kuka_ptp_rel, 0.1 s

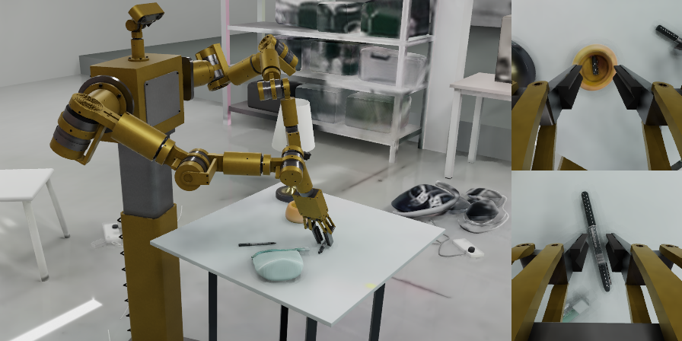R joints -31 88 89 -30 23 73 -66, 625 -50 19, 18 43 -88, 97 -25 8, 25. L joints -27 92 45 -72 -125 60 -94, 493 121 104, 16 0 -99, 39 -92 6, 43. Camera 984 -1677 862, -32 88 -34, 94 34 0

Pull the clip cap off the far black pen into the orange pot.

R: PTP_REL {A1 -0.29, A2 -0.04, A3 -0.23, A4 -0.88, A5 0.08, A6 0.23, A7 0.22}
R: GRIP(22.7)
L: GRIP(45.2)
